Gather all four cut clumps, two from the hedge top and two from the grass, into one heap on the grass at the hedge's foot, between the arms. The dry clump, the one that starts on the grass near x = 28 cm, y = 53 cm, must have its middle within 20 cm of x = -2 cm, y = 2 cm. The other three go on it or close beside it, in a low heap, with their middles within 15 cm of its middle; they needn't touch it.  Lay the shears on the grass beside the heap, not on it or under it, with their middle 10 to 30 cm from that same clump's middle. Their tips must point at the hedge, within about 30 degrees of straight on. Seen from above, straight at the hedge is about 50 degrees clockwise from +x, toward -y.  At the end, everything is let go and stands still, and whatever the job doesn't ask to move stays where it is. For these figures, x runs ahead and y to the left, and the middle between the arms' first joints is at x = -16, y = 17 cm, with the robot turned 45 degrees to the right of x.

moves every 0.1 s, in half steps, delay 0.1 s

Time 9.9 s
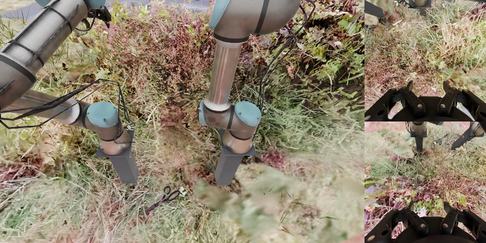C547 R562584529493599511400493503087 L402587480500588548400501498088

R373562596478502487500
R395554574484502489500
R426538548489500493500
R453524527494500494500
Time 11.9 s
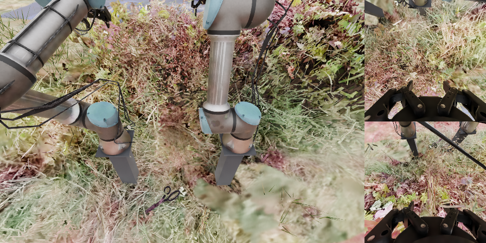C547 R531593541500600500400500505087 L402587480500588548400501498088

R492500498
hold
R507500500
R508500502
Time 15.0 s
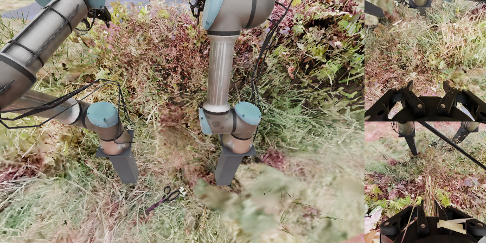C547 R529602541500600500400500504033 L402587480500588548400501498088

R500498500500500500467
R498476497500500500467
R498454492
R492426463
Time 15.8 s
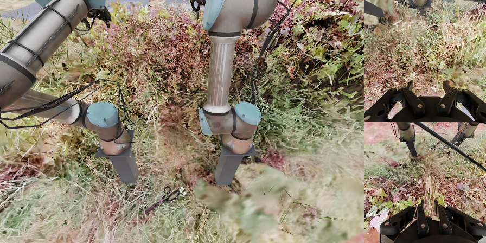C547 R527590532500600500400500504033 L402587480500588548400501498088

R478418383
R477420379
R476422377
R473416367500502500490
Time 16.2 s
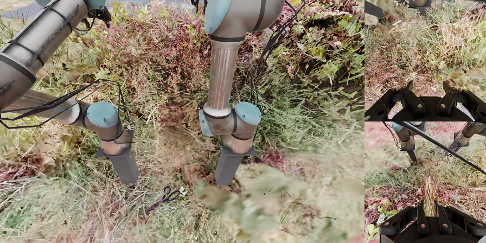C547 R524580518500600500400500505033 L402587480500588548400501498088

R475420375
R478428388
R485448420
R491466450
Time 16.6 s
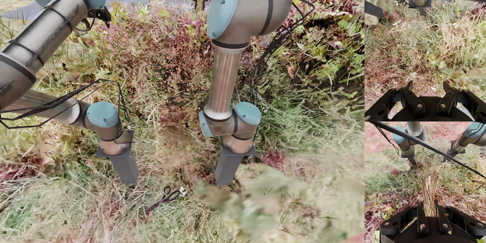C547 R521571504500600499400500505032 L402587480500588548400501498088

R495480473
R497490488
R499494494
R498496497
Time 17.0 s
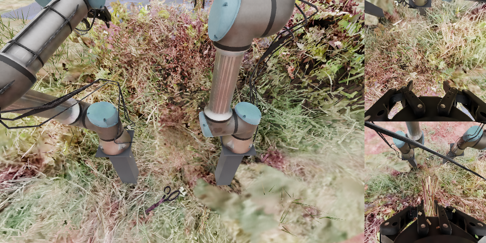C547 R521568499500600499400500506032 L402587480500588548400501498088

hold
hold
hold
hold
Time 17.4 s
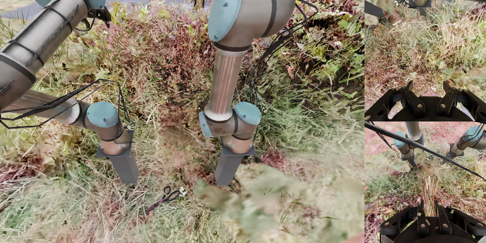C547 R520567499500600500400500506032 L402587480500588548400501498088

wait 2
R496506498
R483518487
R460536468
R436560443
R411586413
R392614385
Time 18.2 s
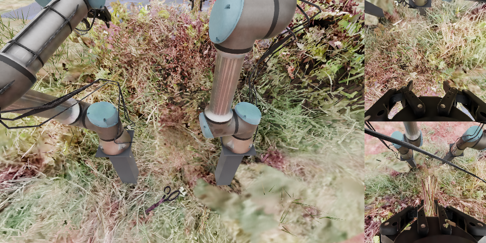C547 R516571495500600500400500506032 L402587480500588548400501498088

R383640353
R379664323
R409632354
R416648334
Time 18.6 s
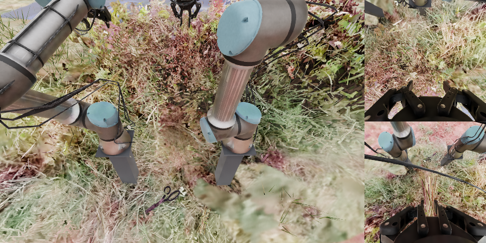C547 R502586479500600500400500506032 L402587480500588548400501498088

R428664315
R446632349
R455654325
R468668305
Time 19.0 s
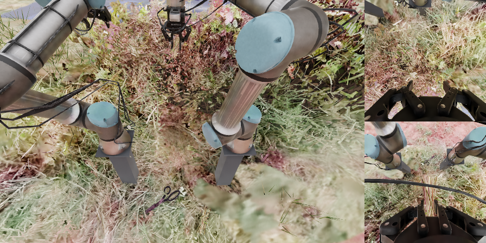C547 R492606457500600500400500506032 L402587480500588548400501498088

R479636343
R491652324
R506660318
R521672307
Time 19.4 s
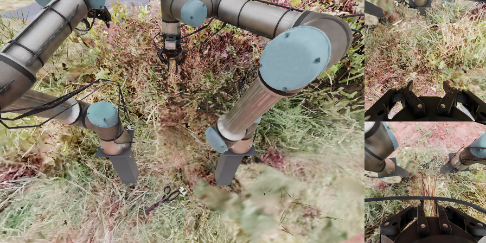C547 R490622439500600500400500506032 L402587480500588548400501498088

R522636348
R531632356
R536620372
R537608385
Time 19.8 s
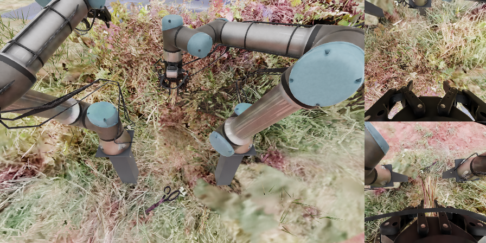C547 R492639419500600500400500506032 L402587480500588548400501498088

R532586409
R524558439
R515536463
R508520482
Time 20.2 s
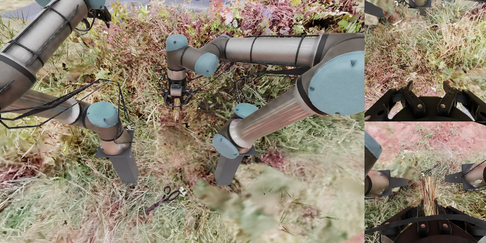C547 R496650407500600500400500506032 L402587480500588548400501498088

R504510491
R501506495
R501504497
hold
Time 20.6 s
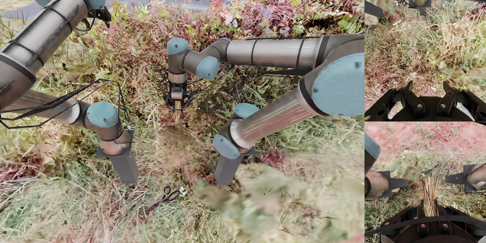C547 R497652406500600500400500506032 L402587480500588548400501498088

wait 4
R497502502
R487508510
R473518521502502499490
R455532534
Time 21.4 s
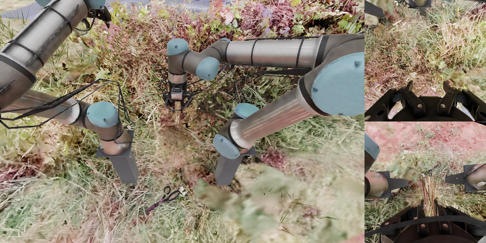C547 R496652406500600500400500506033 L402587480500588548400501498088

R436548549504500500490
R420568561
R405588572505500501490
R395610578506500503490
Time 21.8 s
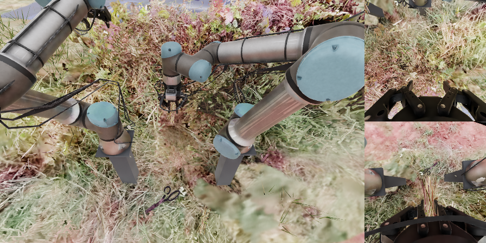C547 R489658411500600501400500506033 L402587480500588548400501498088

R388634582506500503490
R387658583506500503490
R387680580508500502490
R395702574508500502490
